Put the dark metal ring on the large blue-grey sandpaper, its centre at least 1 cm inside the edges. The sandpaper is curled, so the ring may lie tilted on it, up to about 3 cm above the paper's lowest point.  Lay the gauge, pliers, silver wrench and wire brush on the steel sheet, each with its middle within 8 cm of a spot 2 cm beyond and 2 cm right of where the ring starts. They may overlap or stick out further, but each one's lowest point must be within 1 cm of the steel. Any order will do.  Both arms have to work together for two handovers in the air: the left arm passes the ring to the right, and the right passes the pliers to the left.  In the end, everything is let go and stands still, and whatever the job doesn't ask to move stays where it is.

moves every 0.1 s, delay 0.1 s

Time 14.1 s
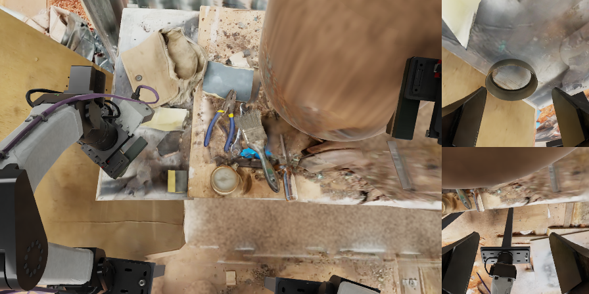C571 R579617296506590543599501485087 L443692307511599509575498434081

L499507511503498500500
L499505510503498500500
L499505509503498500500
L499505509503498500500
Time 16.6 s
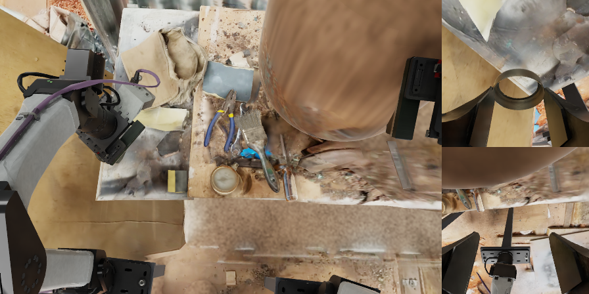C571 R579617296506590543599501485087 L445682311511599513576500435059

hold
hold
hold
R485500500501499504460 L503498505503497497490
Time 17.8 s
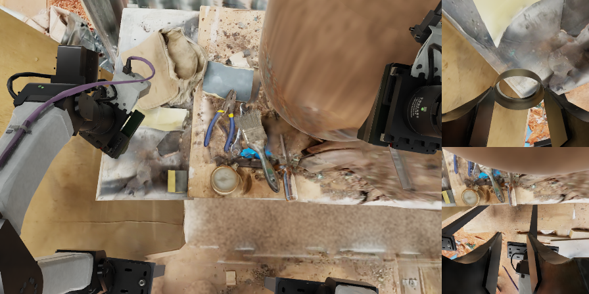C571 R559618295488590543598519488031 L449677315516595526583501444059

R462493490500501516500 L511496514511492488490
R462493489499501517500 L512493516511493487490
R458492489499501518500 L513491518512492486490
R452492488499500520500 L513489518513492485490
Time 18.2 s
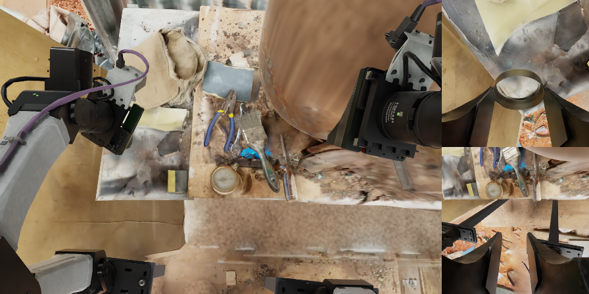C571 R546618292474588540594533488031 L452674318523590536587498451059

R449489487498500522500 L514485519515492484490
R450487489497501524500 L516482521516492482490
R456487491497501522500 L515484520515493483490
R455486492495501523500 L516480521516493482490
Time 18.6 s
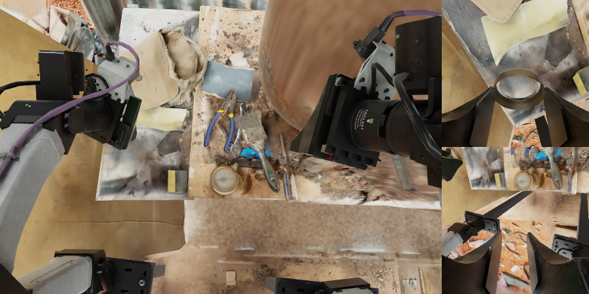C571 R532617289458583537586549487031 L455669321530583548590492457059

R452485493494501525500 L517476522517493481490
R460485494496500522500 L514478520515495483490
R459483495494500523500 L515472519517496481490
R456480497494499525500 L516468518518496479490
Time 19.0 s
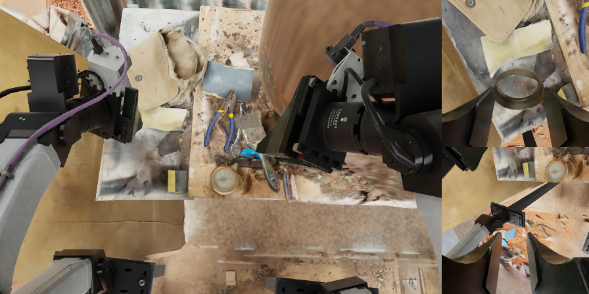C571 R521616288446578532577561483031 L458664324536574557591486462059

R451478498492497528500 L519461516520497477490
R450478501490497530500 L520454515522498476490
R453477506490496531500 L521449513523500475490
R455477509489495531500 L520448509523502475490
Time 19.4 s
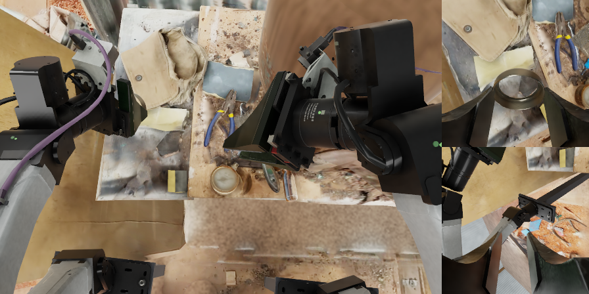C571 R508613288429566526562575478031 L463654326544558569590474464059

R459478513489493530500 L520446504522504475490
R463478515489492530500 L520445500522506476490
R473481510493493523500 L516456500518506482490
R478482509494491522500 L516457495518508483490
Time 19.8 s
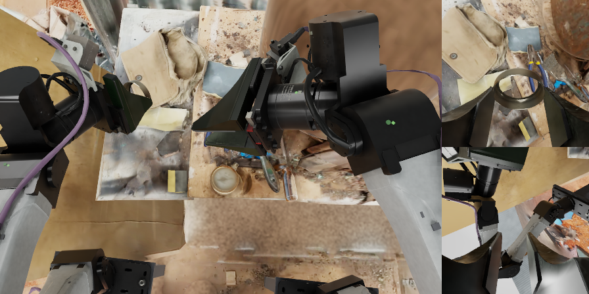C571 R496610294413546516540586469031 L469639325555533577582461458059

R481482510494490523500 L515456490518509483490
R484485509494490520500 L513462490516508486490
R489489507495491516500 L514458484517510486490
R493488503497491514500 L515457480518512486490
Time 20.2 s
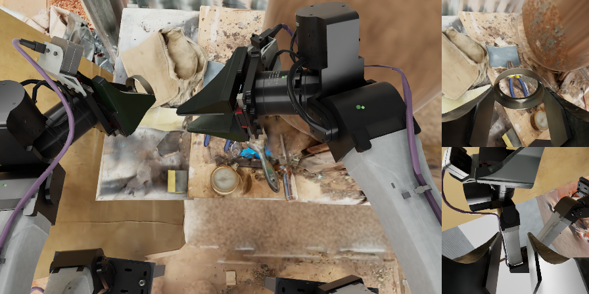C571 R491608298406532508528590465031 L473629322563516576574455449059

R495489500498492512500 L513463479516511488490
R497492498498493509500 L513464474517513489490
R499494498498495506500 L514464469517514490490
R500495498499496504500 L513468468516514491490
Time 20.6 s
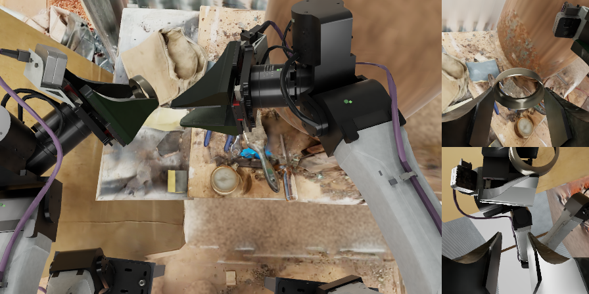C571 R490606298403525504522591465031 L476620316569502572564453440059

R500497498499497503500 L513471465515515494490
R500498498499497503500 L512477466514514496490
L510484468512513497490
L509489472510511498490
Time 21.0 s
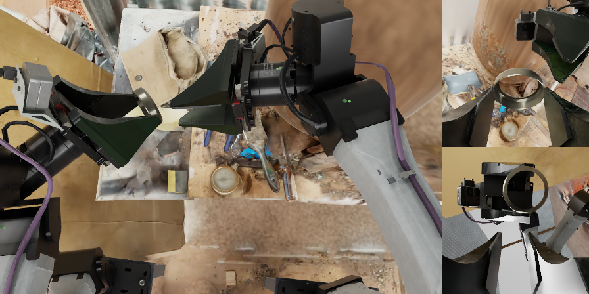C571 R490605298403523502521592466031 L480612306578489562552456427059

L506491477509509499490
L504494484507507500490
L502497487507505500490
L502500490505504500490
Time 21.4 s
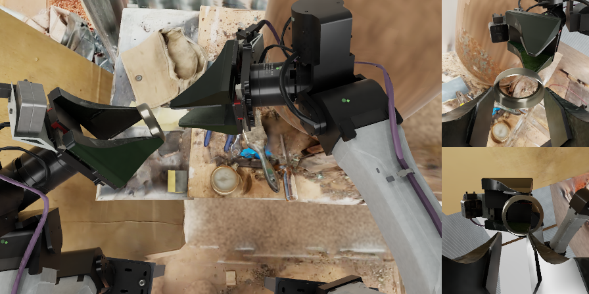C571 R490605297402521501520592466031 L483608298582483554545460420059

L501501489505504501490
L501500489506504501490
L501500490506504501490
L502501490505503501490
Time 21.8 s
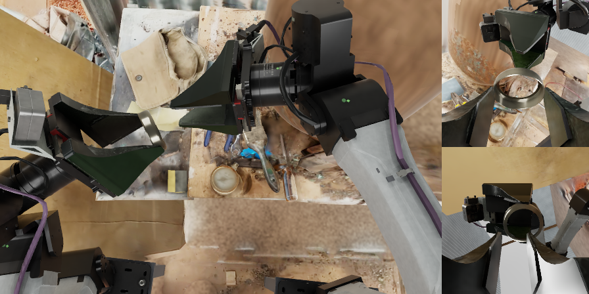C571 R490605297402521501520592465031 L484607295585482550541461417059

L501501492505502501490
L500502495504501501490
L499504499503501500490
L499505500
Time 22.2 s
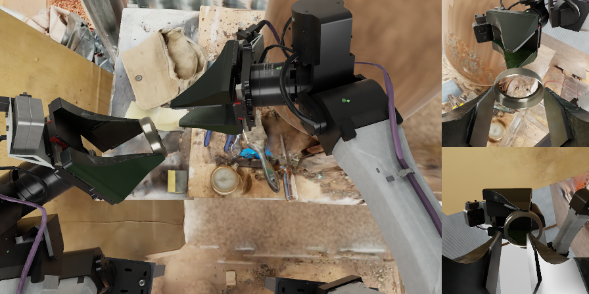C571 R490605297402521501520592465031 L485606293585481549540463416059

L499505501
L498504501
L498503501
L499501501
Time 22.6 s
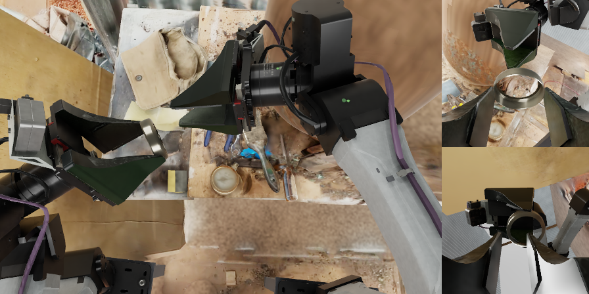C571 R490605297402521501520592465031 L484607293586481548539464415059

hold
hold
hold
hold
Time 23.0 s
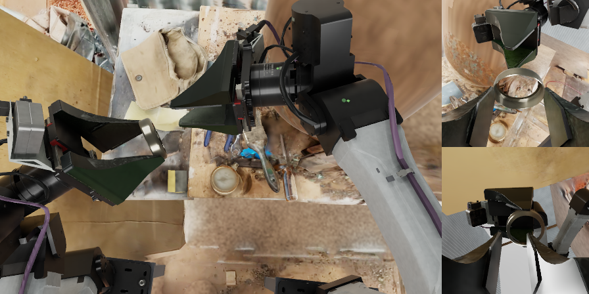C571 R490605297402521501520592465031 L484607293586480548540466415059

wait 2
R493497496
R488494492
R487493492
R485492491
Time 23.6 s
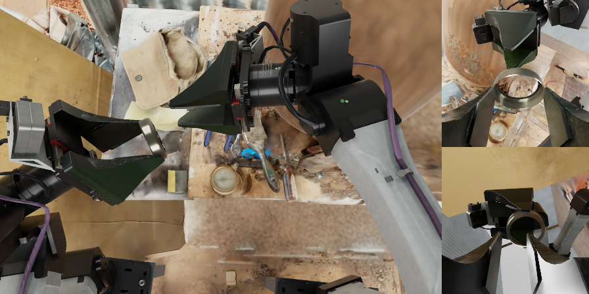C571 R489605297402522501520591463031 L484607293586480548540466415059

R486490491
R486490490503501500500
R488489491504501501500
R491489491504501501500
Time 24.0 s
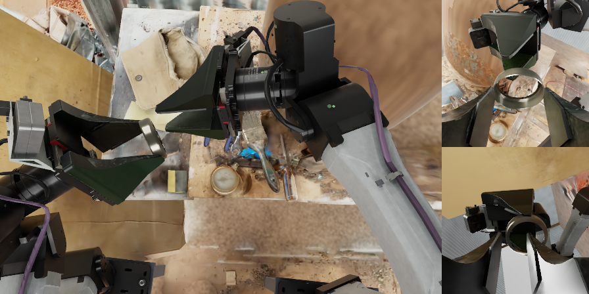C571 R485606296403523500521590462031 L484607293586480548540466415059

R492488492505501501500
R492487491505501501500
R492487490505501502500
R493487491505501502500
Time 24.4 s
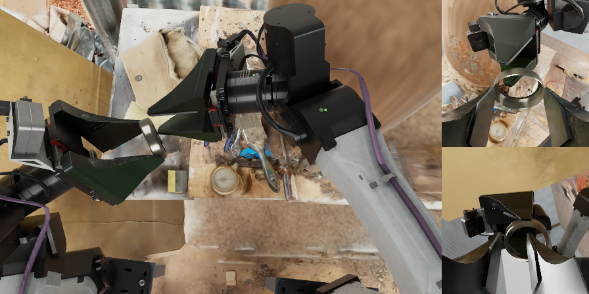C571 R482606295403524500522589461031 L484607293586480548540466415059

R495487491505500502500
R496486492506500502500
R497486492506500502500
R498486493506500502500
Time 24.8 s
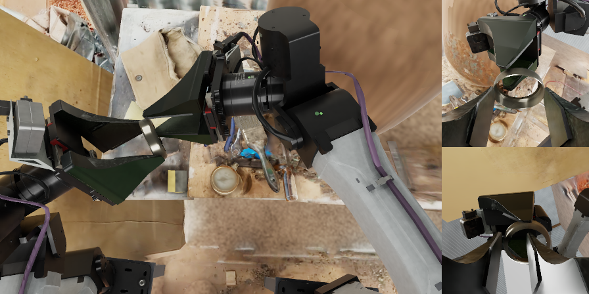C571 R481606294403524500522589461031 L484607293586480548539465415059

R498486493506500502500
R499486493506500502469
R499486493506500502469
R499488493505500502485 L499498501
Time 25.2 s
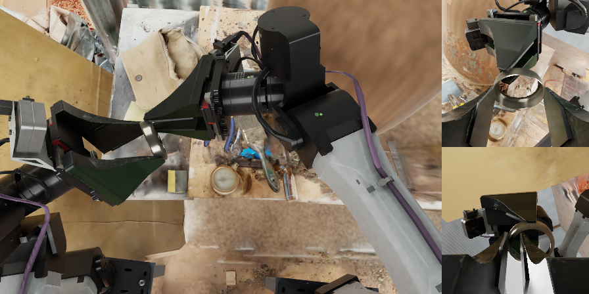C571 R481605295403524502521590461008 L485608292586481547539466414059

R499490493504499502492 L499497502
R499491493504498502493 L499498502
R499493494503498502493 L499498502
R499494494503497502493 L499499502
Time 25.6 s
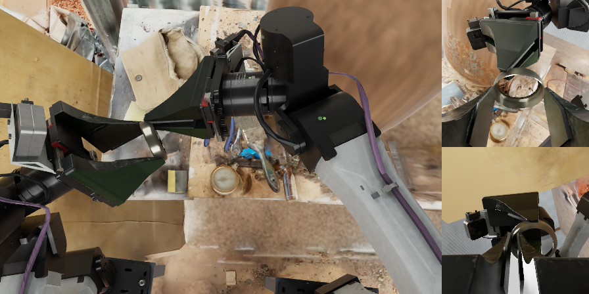C571 R481605294403524504521590462008 L485607292586480546539468414059

R499494494503497502493 L499499502
R499495495503497502493 L499499502
R499495495503497501493 L499499502
R499495495502497501493 L499499502
R499495495502497501493 L499499502
R499495495502497501493
R499495495502498501493
R499495495502498501493 L499500502498499499520
R499496495502498501493 L499500502498499499520
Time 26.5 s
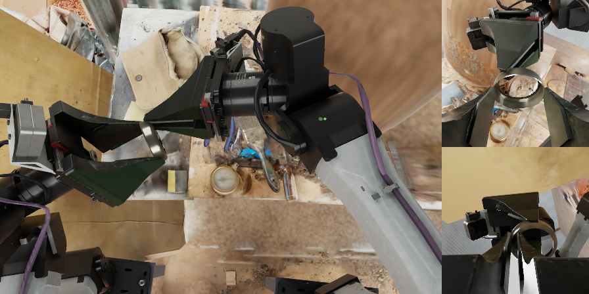C571 R481604294403524504521590462007 L484607292586480547539468414060

R499496496502497501493 L499500502498499499518
R503503508498502499500 L501499497502502502500
R503506510494503498500 L501498497505502503500
R503506509494503498500 L501498497505501503500
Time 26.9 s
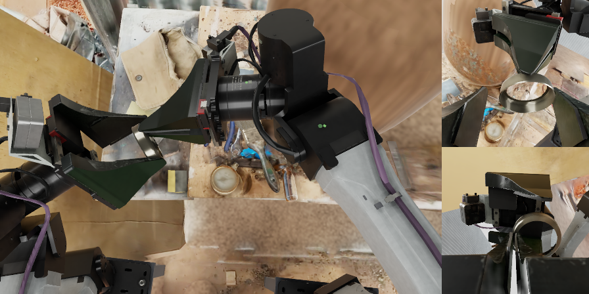C571 R480602291402521501520593470003 L484607293585480549539461417078

R502506507494502498497 L501499497505501503500
R510506511494502498497 L501499497505501503500
R517506515495502498497 L501499497504501503500
R517516525499504494497 L501499497504501503500
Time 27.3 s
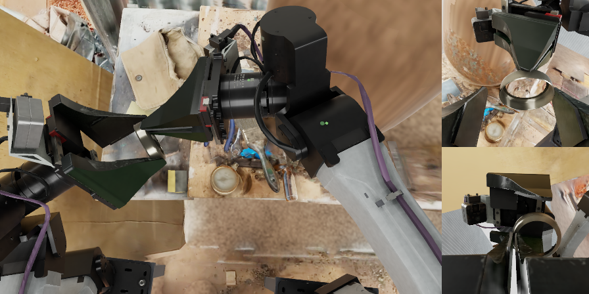C571 R482601293402521501519593468003 L484607294585480549540462416078

R511528531503505489497 L501499497503501502500
R505532527503505489497 L501499497
R498542528504506485497 L501498497
R494547529507508481497 L501498497
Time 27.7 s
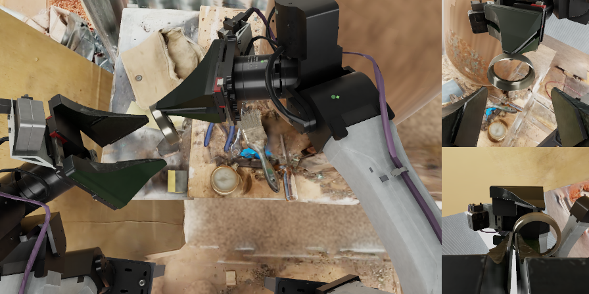C571 R485603299403525503523593471003 L484608293585481549540464416078

R493544530508509481497 L501498498
R494550530509509479497 L499500499497500498500
R493555528510507476497 L497503500493499496500
R495548525508506479497 L496504500492499496500
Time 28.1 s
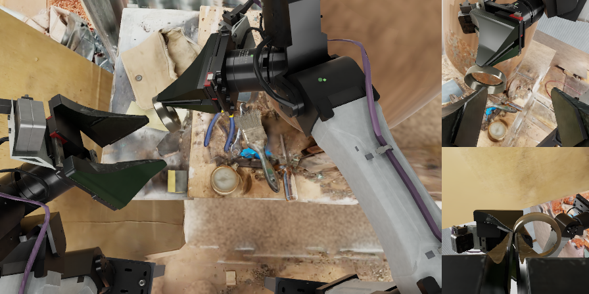C571 R483612306407536510534592478003 L484608293585481549540464416078

R497553525509505476497 L494508500486498492500
R500556525510505474497 L493513499481497490500
R501547520508504478497 L495513499482497491500
R503551520509503476497 L494520501477497489500
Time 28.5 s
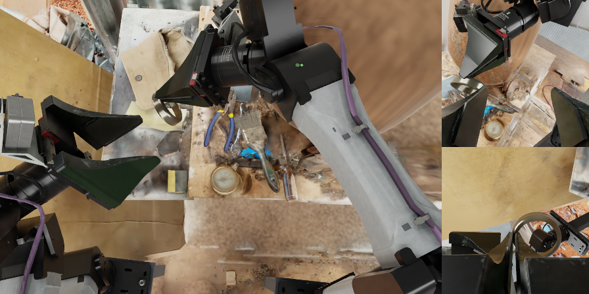C571 R481623313416551517550586487003 L481607293582481554542456420078

R506554521510502473497 L492524503473497486500
R507558525512501470497 L489528505469495484500
R510562525511500468497 L489529504467495483500
R515563526511499466497 L490528503467496482500
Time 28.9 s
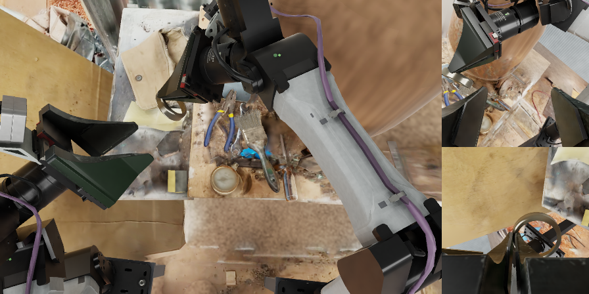C571 R480632318425563522563577494003 L479611294578483560541441431078

R518561527511498466497 L490529503466496482500
R521559528512497466497 L490530503466496482500
R524558529511496466497 L490530502466497482500
R522547520508498472497 L494525501474498485500
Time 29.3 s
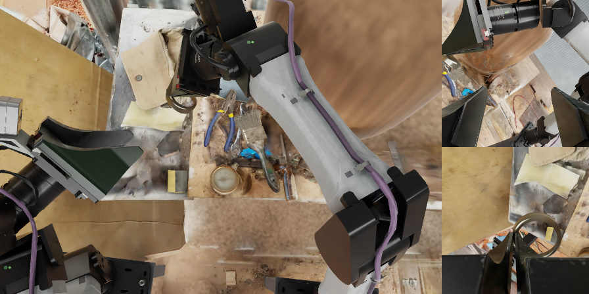C571 R483645327441576527580560505003 L475616295572490569536421451078

R523545522508498473497 L495523500475499486500
R525544524508498473497 L495522499476499486500
R523541526507498475497 L495520499478498487500
R525544528507499475497 L496518499479498487500
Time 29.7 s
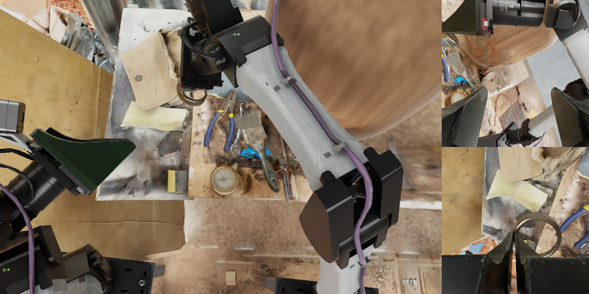C571 R486653334454583532589544513003 L472621296568497573529409469078

R528545530506499475497 L497516498479499488500
R531544534507500475497 L495515498479498488500
R526537526505500479497 L497511498483499490500
R530537526505501479497 L497512498484499490500
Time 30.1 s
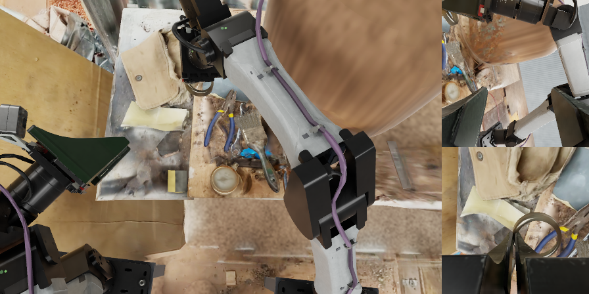C571 R489663343467587537594528519003 L469625296564504577520403488078

R533537530506502479497 L497514498483500490500
R536540536507502477497 L496514499482499490500
R532536528505502480497 L498511498486500492500
R529541525504502482497 L498513497484500491500
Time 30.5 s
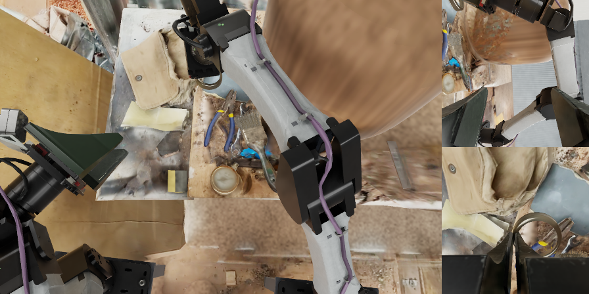C571 R494669350475588540596518521003 L468628297562509578514401501078

R526543522505502484497 L496514497483499490500
R522539521505502485497 L497512498484499490500
R520542517504503487497 L498514497483499489500
R520545510502503488497 L499513496483499490500
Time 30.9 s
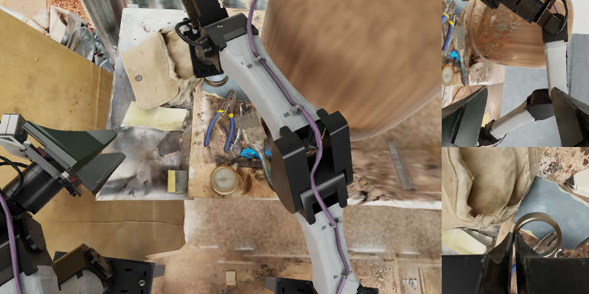C571 R497677355481588543597509522003 L466632297561517578506402517078

R519545507502503489497 L497512497483499490500
R519539505501503490497 L498510497487499492500
R518532505501503490497 L498512497485499491500
R517526505501503491497 L498512496484498491500
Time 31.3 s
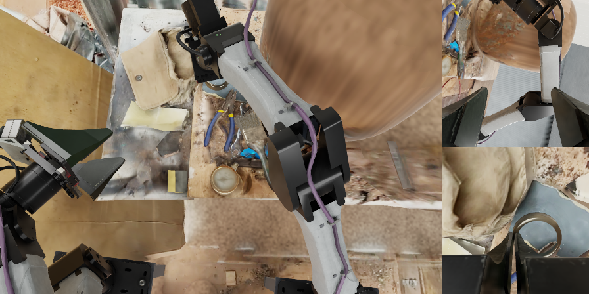C571 R497682356482588544597508523003 L464634297560523577498405530078

R518524503501503490497 L497512497484498491500
R518525501500503490497 L499510497487498493500
R519525500499503490497 L500510496488499493500
R517521501499503491497 L499509497488499492500
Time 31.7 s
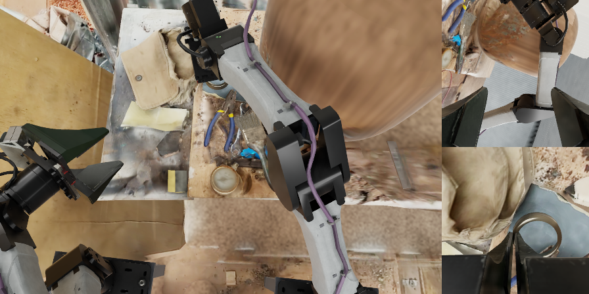C571 R498684356484588545597507523003 L462637297559528575492409540078

R513514502500503493497 L498509497486498491500
R508506502501502496497 L498510497486498491500
R505502500501501497497 L501507496489499493500
R503502499 L502504496493500495500
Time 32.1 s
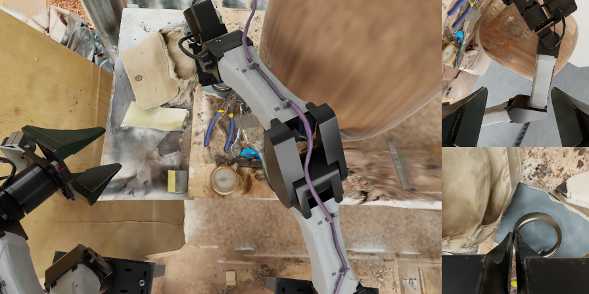C571 R501688357489588545598501521003 L461639297559533574487414549078

R503502498 L504502496495500496500
R502501497 L504501496497500496500
R501501497 L503501496497500496500
R501501496 L503501497497500496500
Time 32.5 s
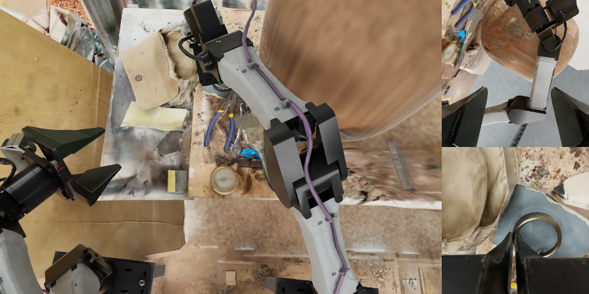C571 R502688358490588546598500520003 L460640297559534573486415551078

R501501497 L503501497497500496500
R501501497 L503500498499501497500
R501501497 L502500498
R501501497 L502500499
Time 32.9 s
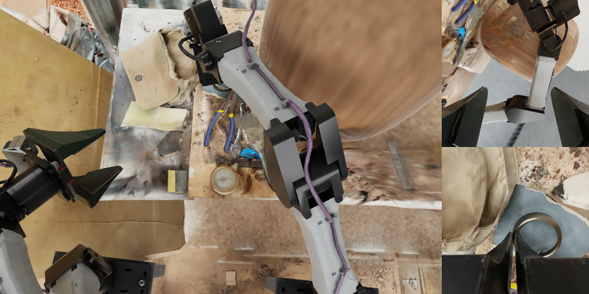C571 R502688358490588546598500520003 L461640296559535573484417553078

R501501497
R501501497
R501501497
R501501497
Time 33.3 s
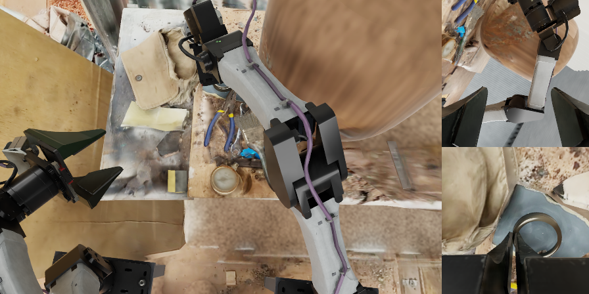C571 R502688358490588546598500520003 L461640296560535572484417553078

R500501497
R501501497
R500501497
R500500498
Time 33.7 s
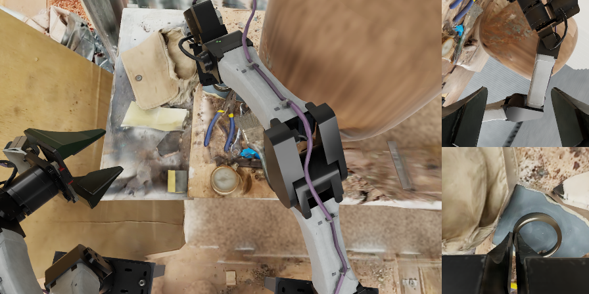C571 R502688358490588546598500520003 L461640296560534572483417553078

R500497499
R499495501
R498494503
R497493506
R495493510
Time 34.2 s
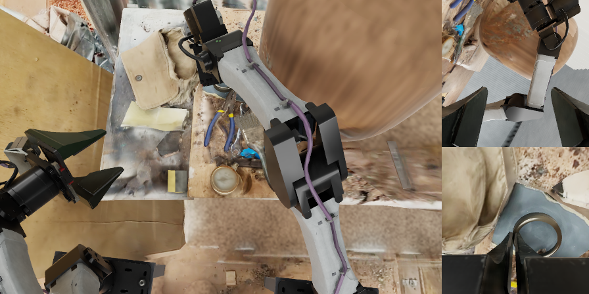C571 R503688356492589544598499520003 L461640296560534572483417553078

R494493513
R493495513502500502497
R493497514503500503497
R493498514503500503497
